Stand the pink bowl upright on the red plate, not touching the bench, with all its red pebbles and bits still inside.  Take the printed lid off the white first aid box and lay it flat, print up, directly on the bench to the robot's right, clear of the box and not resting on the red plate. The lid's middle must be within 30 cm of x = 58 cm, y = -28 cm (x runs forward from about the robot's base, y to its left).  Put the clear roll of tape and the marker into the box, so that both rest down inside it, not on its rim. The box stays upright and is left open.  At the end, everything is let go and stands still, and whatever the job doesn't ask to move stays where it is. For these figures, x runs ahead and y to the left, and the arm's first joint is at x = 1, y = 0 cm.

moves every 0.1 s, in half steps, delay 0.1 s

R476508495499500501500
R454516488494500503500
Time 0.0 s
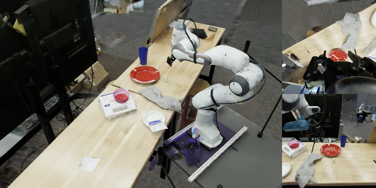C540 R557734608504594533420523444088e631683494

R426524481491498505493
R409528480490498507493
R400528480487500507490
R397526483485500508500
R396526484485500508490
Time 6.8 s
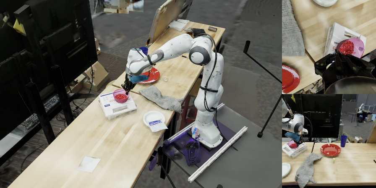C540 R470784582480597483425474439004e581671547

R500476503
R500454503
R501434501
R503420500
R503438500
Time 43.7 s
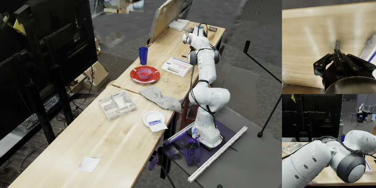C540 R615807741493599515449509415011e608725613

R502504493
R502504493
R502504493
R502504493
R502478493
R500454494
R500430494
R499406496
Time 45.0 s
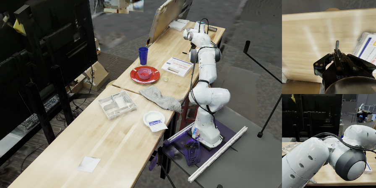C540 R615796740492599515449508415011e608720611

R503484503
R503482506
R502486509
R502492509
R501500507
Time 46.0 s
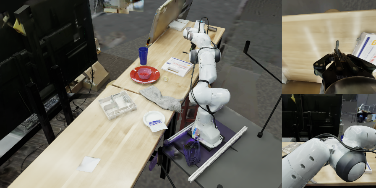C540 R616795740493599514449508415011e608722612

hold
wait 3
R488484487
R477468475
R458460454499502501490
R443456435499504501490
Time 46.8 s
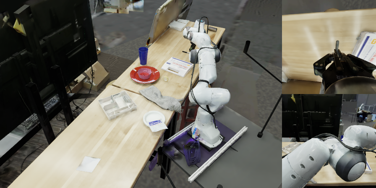C540 R614793740492599514449508415011e608720611

R436456421
R432464411499506501490
R434470401497506500490
R435476397497508500490
R438480394500508500490
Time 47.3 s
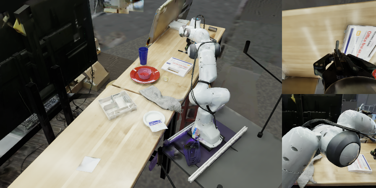C540 R602786731491599513446506416011e602705604

R439482395500508500490
R442484396500508500490
R442484396500508503490
R444486397501508501490
R445486398501508501490
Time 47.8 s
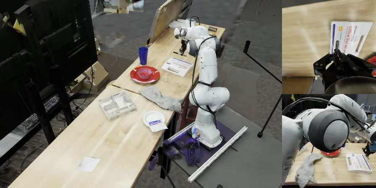C540 R588783717491599511443504418011e598692593

R444486400501508501490
R444486400501508501490
R445486401501508501490
R446488403501510501490
R446488406503510503490
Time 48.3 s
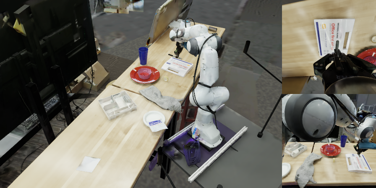C540 R575781703490599509440501420011e595683583

R447490407503510503490
R447490407503510503490
R447490407503510503490
R447490407503510503490
R449492409503510503490
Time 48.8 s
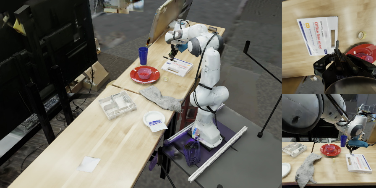C540 R562779689489599508437499423011e594677573

R449492409503510503490
R450492410503510503490
R449494411503510503490
R450494413503512503490
R451494414503512503490
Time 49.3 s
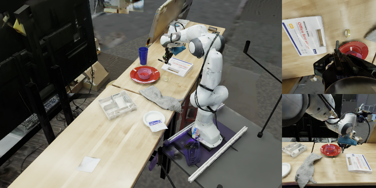C540 R549778675488599506433497426011e593673565

R451494414503512503490
R451496414503510503490
R450496416503510503490
R451496417503510503490
R451498417504512504490
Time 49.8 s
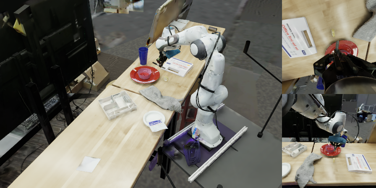C540 R536777661487599505430495429011e593671557

R453498419504512504490
R453498419504512504490
R453498419501512504490
R451498420501510504490
R451500420503510506490
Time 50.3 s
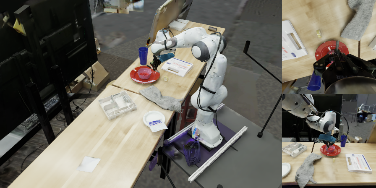C540 R523776648486599505426493433011e593669551

R450500421503512506490
R451500423503512506490
R451500423501512507490
R451502423501512507490
R450502424501512507490
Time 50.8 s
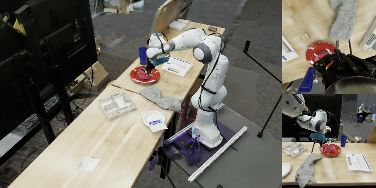C540 R510776634486599505423492436011e593669547

R448504423500512506490
R448504423500512506490
R448504426500512506490
R449504427501512507490
R449506430501510507490
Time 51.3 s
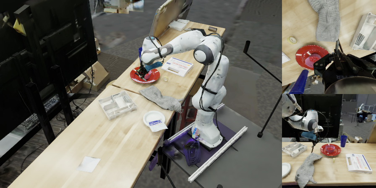C540 R497776620484599504420490440011e591669544

R449508430501510507490
R449510430500510506490
R448512431500510506490
R446514435500510506490
R443518438500510506490
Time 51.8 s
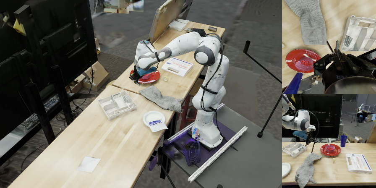C540 R485776606482598504418487444011e589669542

R440520438500510506490
R438520441498510504490
R435520440498508504490
R433522442498508504490
R433524445498508504490
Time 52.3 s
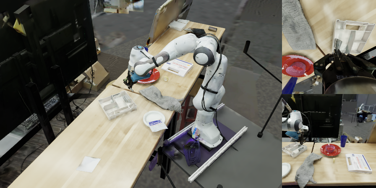C540 R474778592481598503416486447011e586669543

R451520464498506504490
R456522470498506504490
R461522476498506504490
R463522474500506503490
R468520477500506503490
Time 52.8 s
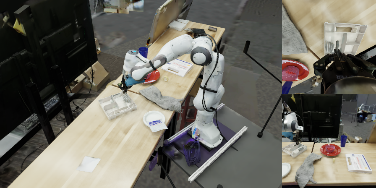C540 R465780583480598503415485450011e581671545

R474524483
R479524489
R483524494
R486524494
R486522494
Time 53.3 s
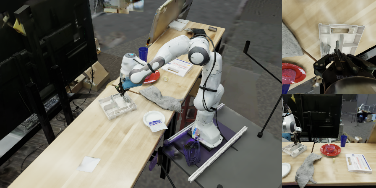C540 R461783579480598503414484451011e578672547

R488522492
R488522492
R490518495
R493514498
R496510501
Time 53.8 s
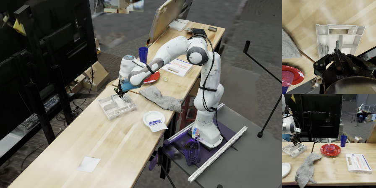C540 R459786578480598503414484451011e576673549

R497508503
R500506503
R503506503
R503504503
R504502502
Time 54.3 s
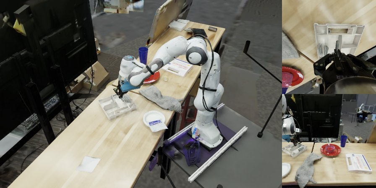C540 R458787578479598503414483452011e575674549

R506502500
R506500500
R504500499
R504498499
hold
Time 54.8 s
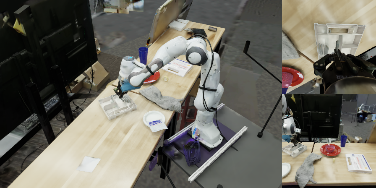C540 R458787578479598503414483452011e575674549

R503498500
R503498500
R503496500
R503496500
R503496500
R503498500
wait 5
R503522500
R507542499499502501490
R507560499
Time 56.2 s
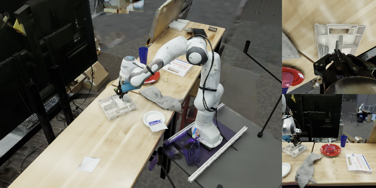C540 R459788578479598504414484452011e575674549

R504566499
R499562499
R493554498
R487546498
R486538499
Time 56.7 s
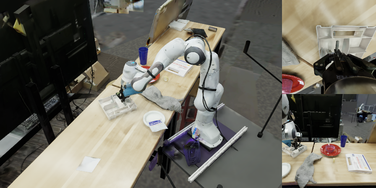C540 R462797578479598504414483453011e573675551

R486534499
R489530500
R489530500
R489530500
R489528500
